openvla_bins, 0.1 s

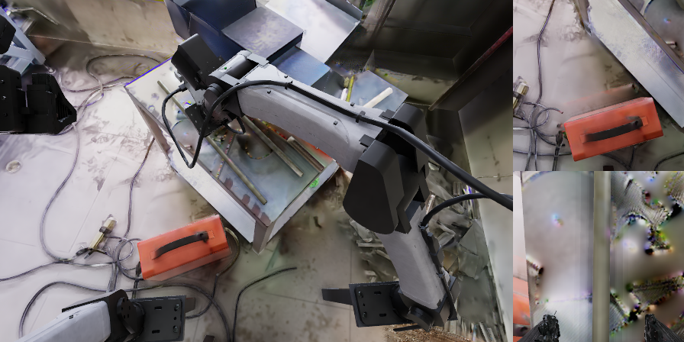R -118 -119 593, -35 5 94, 77 -56 32, 40. L -300 -75 331, -6 -6 100, 100 -4 6, 94. Camera 591, 3 -42 -91

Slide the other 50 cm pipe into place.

128 136 143 122 133 125 112 128 128 128 128 128 128 255
